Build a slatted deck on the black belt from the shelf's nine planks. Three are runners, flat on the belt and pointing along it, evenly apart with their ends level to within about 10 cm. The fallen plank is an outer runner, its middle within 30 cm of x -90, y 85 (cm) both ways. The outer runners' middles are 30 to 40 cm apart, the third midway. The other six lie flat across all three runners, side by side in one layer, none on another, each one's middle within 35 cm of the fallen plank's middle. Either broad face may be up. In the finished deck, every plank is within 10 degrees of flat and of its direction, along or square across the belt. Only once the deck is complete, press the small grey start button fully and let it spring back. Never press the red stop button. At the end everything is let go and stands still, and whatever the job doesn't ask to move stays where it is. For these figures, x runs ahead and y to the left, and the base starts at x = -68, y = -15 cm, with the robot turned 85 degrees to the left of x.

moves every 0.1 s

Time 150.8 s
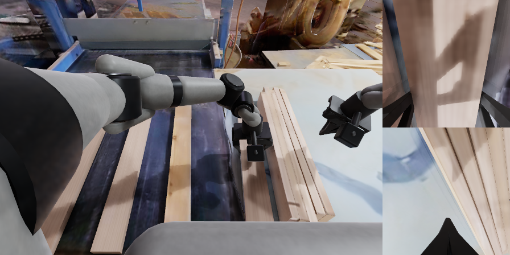C545 R593597339480596518418474550000e614511256 L549621342517598497402517511067e469538305

L484463502500500503490
L476456506501499506490
L476463506502500507490
L478473505502500506490
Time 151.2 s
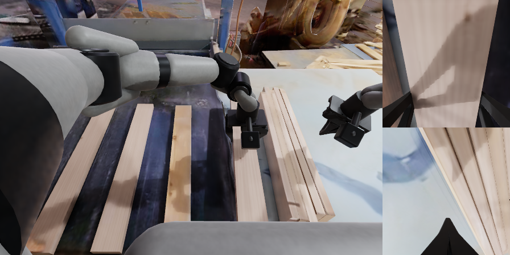C545 R593597339480596518418474550000e614511256 L540609343509600499401509510067e464530304

L489485502501501503490
L496491500
L501495499
L501496499
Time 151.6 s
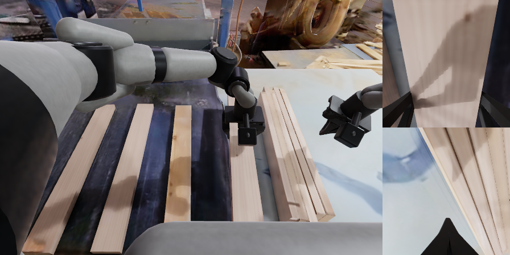C545 R593597339480596518418474550000e614511256 L538607344507600499401507511067e463527303

L501496499
L501495499
L501496499
L501496500
L500498501
hold
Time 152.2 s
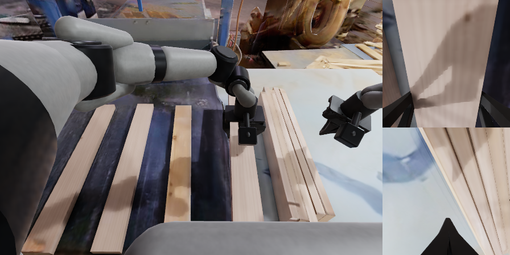C545 R593597339480596518418474550000e614511256 L538606343507600499401507511067e462527303

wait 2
R486501501499498502500 L489499505500495500490
R472503503497496504500 L478499511499491500490
R462504503496494504500 L467500517499487501490
R459504503495494505500 L464501519499485501490
